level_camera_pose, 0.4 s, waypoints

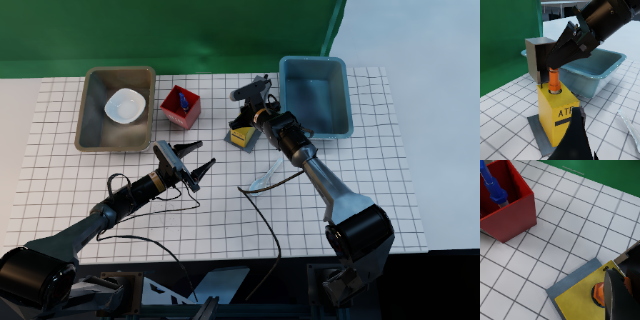R 23 709 400, -33 71 62, 89 1 46, 7. L -85 691 257, 80 13 59, 59 1 -81, 54. Camera 878, 1 94 33, 100 -1 0
R506677350467571562589501546007 L479673314580513559559501419054

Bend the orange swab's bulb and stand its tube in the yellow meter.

R506679350467572562588500547000 L479673314580513559559501419055
